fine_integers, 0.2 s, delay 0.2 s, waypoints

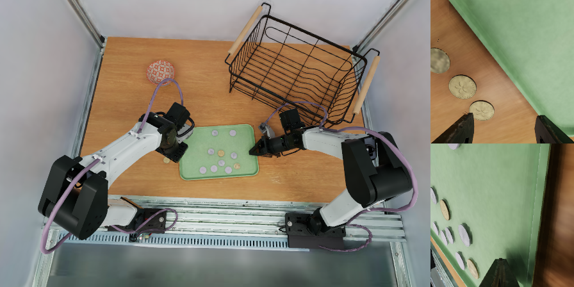R 250 -95 13, -9 74 -67, 7 -67 -74, 0. L 225 190 56, 1 0 -100, -49 -87 0, 44. Camera 16 48 823, 31 0 -95, 3 -100 1
25014,-9495,1346,-23015,-1265,709,0,22484,19039,5586,-30403,7878,-93,4430

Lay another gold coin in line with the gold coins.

24901,-10070,485,-23474,-1139,719,0,24310,5451,6138,-29934,9365,227,4492
